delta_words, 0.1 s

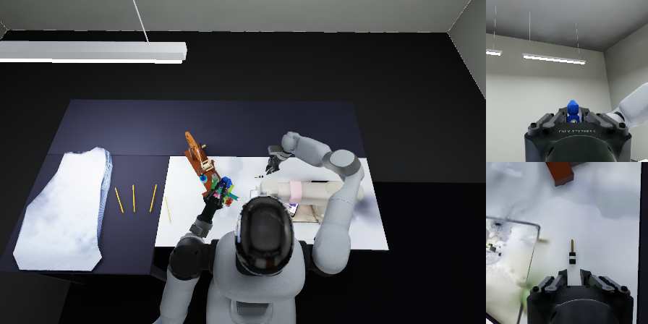R 130 1373 720, -35 94 -6, -15 0 99, 22. L -81 1031 503, 44 -33 83, 89 7 -45, 19. Camera 1427, 0 87 50, 100 0 0

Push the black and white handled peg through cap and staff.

R right 0 tipaway 0 close 1 L right 7 down 3 near 3 ccw 1 tipright 2 close 19
